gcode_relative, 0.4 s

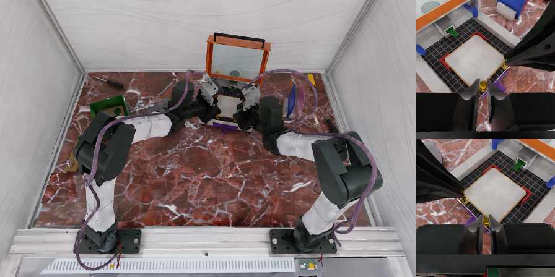R 426 -112 108, 77 52 -36, 56 -83 0, 9. L 442 -43 118, 51 -79 -34, -84 -54 -1, 9. Camera -120 2 857, 51 -1 -86, 0 -100 1

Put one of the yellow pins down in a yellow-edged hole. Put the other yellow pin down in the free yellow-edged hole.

T1 G91 G1 X0.2 Y-0.4 Z-6.8 A-0.1 B0.7 C-0.2 S0.0
T2 G91 G1 X1.3 Y-0.3 Z0.0 A-0.3 B0.1 C0.2 S0.0
